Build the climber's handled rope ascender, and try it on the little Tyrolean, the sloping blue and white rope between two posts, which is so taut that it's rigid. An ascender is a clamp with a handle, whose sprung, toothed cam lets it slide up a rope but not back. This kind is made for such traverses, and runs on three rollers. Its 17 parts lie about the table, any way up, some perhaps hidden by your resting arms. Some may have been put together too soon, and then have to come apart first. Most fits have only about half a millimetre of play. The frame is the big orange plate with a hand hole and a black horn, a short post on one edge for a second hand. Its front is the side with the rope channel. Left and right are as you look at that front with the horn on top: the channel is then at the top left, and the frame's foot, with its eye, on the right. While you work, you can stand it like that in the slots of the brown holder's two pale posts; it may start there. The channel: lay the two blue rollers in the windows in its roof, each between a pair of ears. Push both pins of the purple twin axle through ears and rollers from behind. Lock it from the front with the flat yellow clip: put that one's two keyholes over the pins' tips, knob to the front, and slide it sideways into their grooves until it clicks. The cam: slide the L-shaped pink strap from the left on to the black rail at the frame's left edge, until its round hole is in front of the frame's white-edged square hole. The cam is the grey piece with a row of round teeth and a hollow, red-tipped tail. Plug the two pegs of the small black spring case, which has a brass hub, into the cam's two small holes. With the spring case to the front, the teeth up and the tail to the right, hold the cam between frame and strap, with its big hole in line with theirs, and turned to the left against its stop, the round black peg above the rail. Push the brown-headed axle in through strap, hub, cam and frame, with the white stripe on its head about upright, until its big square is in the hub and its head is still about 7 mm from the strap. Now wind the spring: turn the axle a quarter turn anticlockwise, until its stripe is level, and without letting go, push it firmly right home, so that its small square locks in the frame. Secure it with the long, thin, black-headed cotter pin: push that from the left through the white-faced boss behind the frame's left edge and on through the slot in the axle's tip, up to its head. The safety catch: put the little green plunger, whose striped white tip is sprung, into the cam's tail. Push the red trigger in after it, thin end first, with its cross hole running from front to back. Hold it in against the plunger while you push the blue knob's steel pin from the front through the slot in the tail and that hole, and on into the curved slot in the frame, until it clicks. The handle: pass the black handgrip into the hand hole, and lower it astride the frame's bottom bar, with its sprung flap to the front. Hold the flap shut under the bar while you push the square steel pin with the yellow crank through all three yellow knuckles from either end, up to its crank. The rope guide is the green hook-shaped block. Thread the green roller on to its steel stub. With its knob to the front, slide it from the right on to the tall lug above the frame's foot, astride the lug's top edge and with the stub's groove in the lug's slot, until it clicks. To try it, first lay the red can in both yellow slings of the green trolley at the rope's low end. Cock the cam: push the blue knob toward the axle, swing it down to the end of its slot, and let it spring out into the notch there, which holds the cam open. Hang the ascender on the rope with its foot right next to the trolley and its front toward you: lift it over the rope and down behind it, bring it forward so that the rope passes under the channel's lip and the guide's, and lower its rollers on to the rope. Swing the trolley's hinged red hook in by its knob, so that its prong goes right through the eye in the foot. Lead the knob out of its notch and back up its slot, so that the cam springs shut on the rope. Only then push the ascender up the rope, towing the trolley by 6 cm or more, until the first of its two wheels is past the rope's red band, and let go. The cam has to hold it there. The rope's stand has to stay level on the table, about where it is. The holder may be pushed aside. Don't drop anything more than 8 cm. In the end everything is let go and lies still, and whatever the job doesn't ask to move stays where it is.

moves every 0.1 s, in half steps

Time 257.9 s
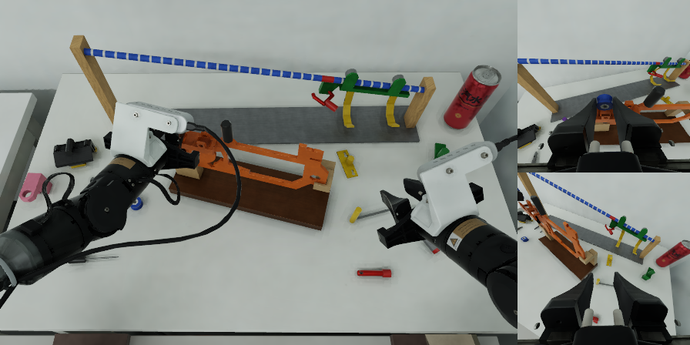C560 R546626315474559576591489540031 L461625347524539589596501474025

L498498501503498501500
L498500501506498499500
L502506499504500500500
L503514496499502498500
